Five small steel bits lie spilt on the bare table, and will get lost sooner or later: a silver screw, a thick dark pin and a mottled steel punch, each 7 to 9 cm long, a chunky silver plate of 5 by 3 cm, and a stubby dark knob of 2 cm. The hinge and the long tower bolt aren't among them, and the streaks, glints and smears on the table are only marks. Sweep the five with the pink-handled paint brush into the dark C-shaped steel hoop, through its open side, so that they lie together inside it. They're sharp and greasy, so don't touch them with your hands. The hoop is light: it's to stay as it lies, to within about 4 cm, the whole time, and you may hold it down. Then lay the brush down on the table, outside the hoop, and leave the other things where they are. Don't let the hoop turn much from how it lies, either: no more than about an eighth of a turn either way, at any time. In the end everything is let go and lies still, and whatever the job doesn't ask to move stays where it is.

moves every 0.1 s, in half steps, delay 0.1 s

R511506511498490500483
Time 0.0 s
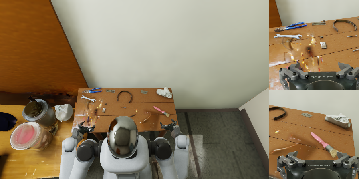C557 R575819376479559578596496529102e573778230 L406819368522559578597498475102e407769221

R523514519496482500483
R544524537492470498472
R553534549490458497481e661470595
R567542560488452493475e669454624
R565554560486450491484
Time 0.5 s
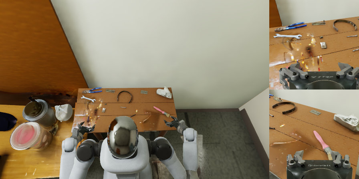C557 R581824383459563566584498554070e596775245 L406819368522559578597498475102e407769221

R551556561488454493490
R539558556488460493500
R520546539492470494500
R509532527494480496500
R497522512496488498500
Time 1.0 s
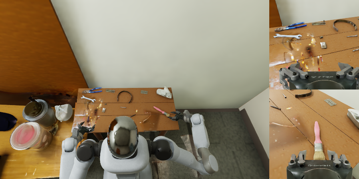C557 R589836396443570543559499580057e621766275 L406819368522559578597498475102e407769221

R500510508
R498504502
hold
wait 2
R500506502500500500494
R498508506500500500494
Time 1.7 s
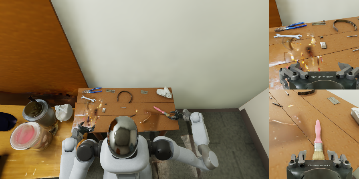C557 R588838397442571540556500583056e622765280 L406819368522559578597498475102e407769221

R498508506
R498508506500502500500
R498510508
R498510506
R498510506500502500500
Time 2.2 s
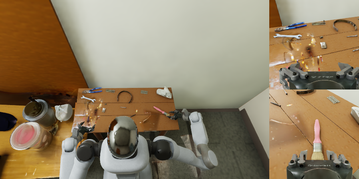C557 R587840399442571541557500582052e622766281 L406819368522559578597498475102e407769221

R496510506
R496510506
R496508506
R494508506
R494510504
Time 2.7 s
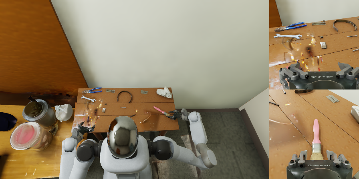C557 R586842400442571541557499582052e622768283 L406819368522559578597498475102e407769221

R494510504
R494510506
R494508506
R494508506
R494510504
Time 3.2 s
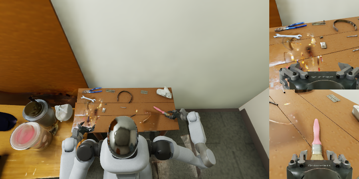C557 R584844401442571541557499582052e621769284 L406819368522559578597498475102e407769221

R494510504
R494510504
R494510506
R494510506
R494508506
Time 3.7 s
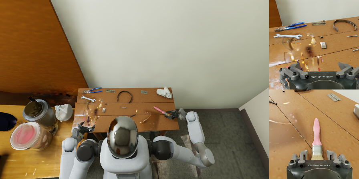C557 R583846402442571541557499582052e620771285 L406819368522559578597498475102e407769221

R494508506
R494510504
R494510504
R494510504
R500500500
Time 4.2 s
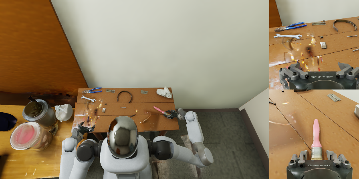C557 R581847404442570541557499582052e620773286 L406819368522559578597498475102e407769221

R500500500
hold
hold
R498498498
R498496498
R500496500502500500460
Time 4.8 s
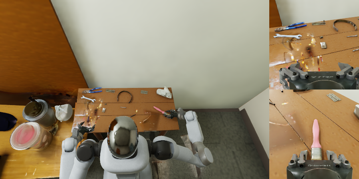C557 R581847404442571541558499582052e619773287 L406819368522559578597498475102e407769221

R500498498502500500460
R500500498500500500460
R498500498500500500474
R500500500500500500474
R500500500500500500474
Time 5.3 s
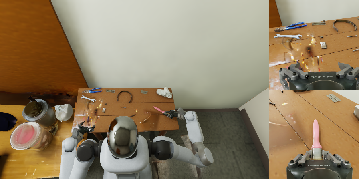C557 R581846404443570542558499582028e620772286 L406819368522559578597498475102e406769220

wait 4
R498482500 L508490502504504498491
R494466500 L514478503508506498491
R470438498500488500490 L536474508514510497482e484474491
R448424495500476502490 L557472513518516495486e480474495
R418420497502464500490 L583482515516522493479
R394432494502456500490 L597486519514526493486
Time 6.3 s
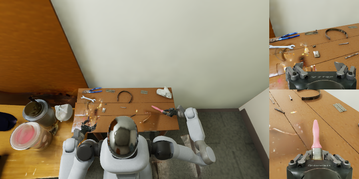C557 R574834403438570534548500588028e622769290 L415813370531549582594499465081e404767220

R378446493502452500490 L607488524510528495481
R374458495502452500490 L607492526506526496488
R368468495502452500490 L609494526500526500482
R366474496502452500490e470522606 L609498526496528504488
R366480496500452502490e464516614 L611498528491530510489
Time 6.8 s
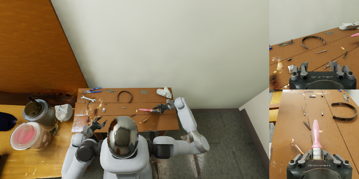C557 R543824400430571506508500600028e618774310 L441812376551545574583498444055e392773233

R370488495500450500490 L609504528487528513494
R370494495502452500490 L605504528485528517500e344486702
R366494494502452502490 L601510528481528521500e298396783
R370502493500454500490e441466627 L573528520480524527500
R378508493500454498490e433452628 L551534519482518527500e430376750
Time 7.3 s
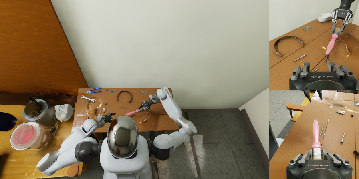C557 R510822397433570476465500594028e604777338 L469813384560560553567498426046e361772278

R400512494500460498490 L531532516485514523500e469396693
R416512497500468498490 L515532519487510523500e487408656
R448512499500480498490e455470558 L499526518493504518500e496432604
R470510500500488498490e476468539 L493518514495502514500e501454562
R494508504 L496508506498502506500
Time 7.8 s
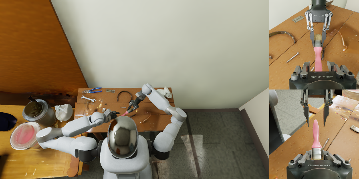C557 R488825395443570458440500580028e589770360 L476818386556572542561499421046e353754314

R498502502
hold
hold
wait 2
L508508506
L517516513500498500500
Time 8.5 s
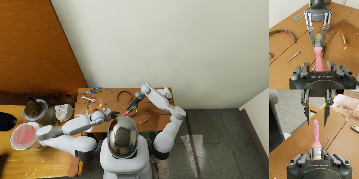C557 R488825396444571457439500579028e588768361 L476819387555573541560500420046e354753317

L525526519500496500494
L529534520500496500494e521516545
L527534520500496500493e521506547
L521528519
L513518511
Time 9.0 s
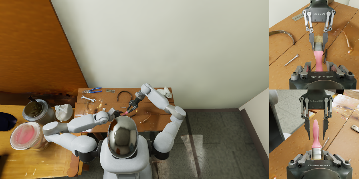C557 R488825396444571457439500579028e588767361 L483825392554572543562500422040e358757326

L506510508
L502504504500498502462e503484518
L502502502500498500462e501482516
L502498500500500500474
L500498500500500500483
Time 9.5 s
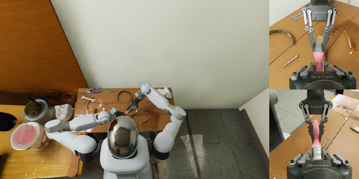C557 R488825396444571457439500580028e588767361 L484827393553573543563500422018e360756329

L500498500500500500483
L500500500500500500483
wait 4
R500502498500500500523
R500502498500500500523
R500502500500500500519
R500502500500500500506
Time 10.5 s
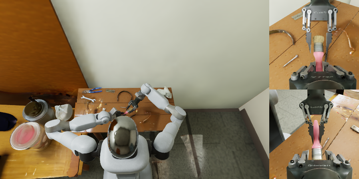C557 R488825396444571457439500579046e588767361 L484827393553573543563500422018e360756330

hold
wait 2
R510486507500500500507
R521474513500500500507
R551452527500502500506 L486500493498498504490
R572440532e548408509 L471502484496494506490e488466499
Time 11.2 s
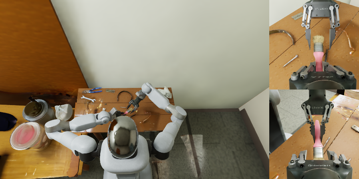C557 R491822396444570456439501579055e590764361 L484827393553573543563500422018e360756330

R606446532 L465500482489484511490e497468516
R625456525 L465502480483476517490
R635472514 L483502485485468515490
R638484506 L488508495487460511490
R638496496 L492516494488456507490e543516556
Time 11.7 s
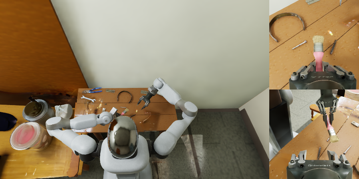C557 R518811401443570456439500579056e604741359 L475828389534583544579500439018e363755335

R639504492 L490518499490454505490e545512557
R621510491 L488522503492454506490
R603510492 L488526505494456504490
R568506494 L490532505496464500490
R544504496 L488534505498470500490
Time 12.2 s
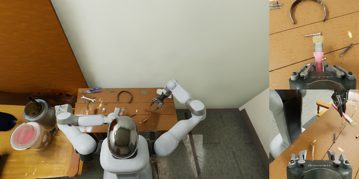C557 R546813398444570457439500579056e611725353 L472833390512588546597500476018e373761347

R518500499 L488526505500480500490e515500517
R506498500 L496518502500490500490e509484519
R500496502 L496508502
R498496502 L500504498
R498496502
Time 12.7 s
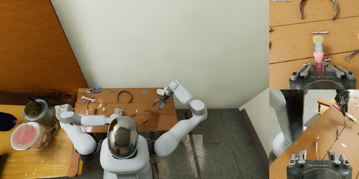C557 R550814397444571457439501580056e611722352 L471838391506588548599500488018e376762349

R498496502
hold
hold
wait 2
L505510512
L511520525498500500490
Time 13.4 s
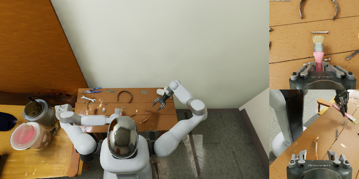C557 R550813398444571457439501580056e611722352 L471838391506588547599500489018e377762350

L510526529
L508528529e517492521
L505522516e513486521
L500516506
L500510500
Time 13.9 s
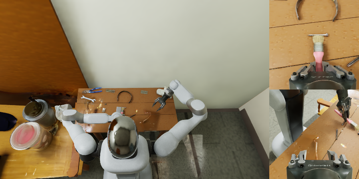C557 R550813398444571457440501580056e611722352 L473843397506588547599500489018e380761353

L500508498
L500506498
L500504498
L500504496
L500504496
L500504496
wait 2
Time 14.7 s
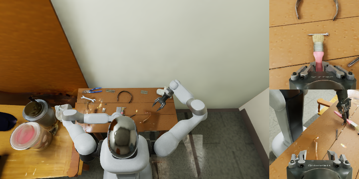C557 R550813398444571457440501580056e611722352 L473844397506588547599500489018e380761353

hold
hold
L500496504492500502490
L502490506488498501490
L500480532488504501490
L498480544486510503490e505456524
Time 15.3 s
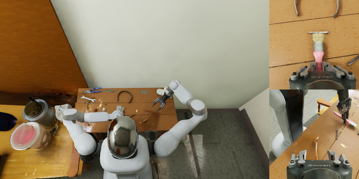C557 R550813398444571457440501580056e611722352 L473844396505592540599499488018e380759354

L488480563492518502490e495448518
L484486567496526502490
L475496555498522502490
L479496547502518500490
L484496535502516502490
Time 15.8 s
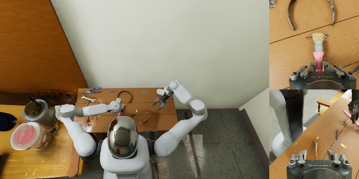C557 R550813398444571457440501580056e611722352 L471842408512594532595499469018e379750357

L488496529500514502490e499458512
L495496524502508500490e503454516
L493496520502504502490
L500496508
L500494506
